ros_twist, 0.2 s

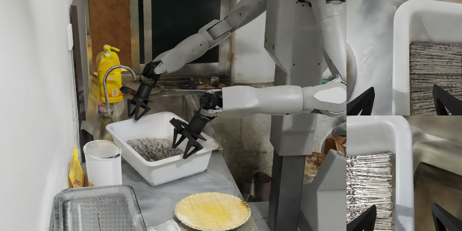R 727 37 143, 42 35 -84, 42 -89 -17, 66. L 557 401 147, 53 10 -84, 43 -89 17, 70. Base. Camera 703 1951 910, -7 -93 -37, -100 8 0

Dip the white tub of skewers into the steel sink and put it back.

right_twist: {linear: {x: 0.044, y: -0.016, z: -0.029}, angular: {x: 0.01, y: -0.06, z: -0.04}}
right_gripper: {position: 0.066}
left_twist: {linear: {x: 0.003, y: -0.006, z: -0.080}, angular: {x: 0.01, y: -0.01, z: 0.01}}
left_gripper: {position: 0.070}
cmd_vel: {linear: {x: 0.000, y: 0.000}, angular: {z: 0.00}}
